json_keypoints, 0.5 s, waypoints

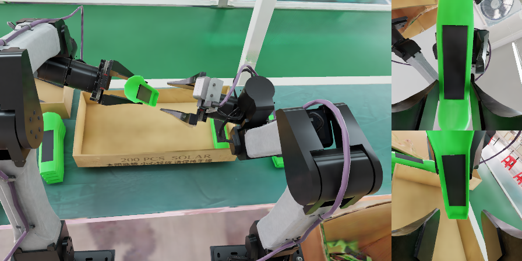R 321 -11 196, 23 97 6, 83 -23 52, 57. L 314 55 220, -4 -93 -35, 78 -25 57, 40. Camera -124 3 718, 56 -11 -82, -6 -99 9
{"right": {"points": [293.8, -127.7, 189.0, 289.3, -2.3, 176.5, 352.9, -19.8, 216.4]}, "left": {"points": [319.0, 167.0, 263.0, 337.3, 47.3, 237.6, 290.5, 62.4, 203.4]}}

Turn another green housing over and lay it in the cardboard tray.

{"right": {"points": [252.1, -210.7, 185.4, 307.5, -99.9, 160.7, 363.7, -153.6, 170.4]}, "left": {"points": [326.0, 78.8, 289.4, 328.7, -0.6, 196.3, 309.6, 37.7, 175.4]}}
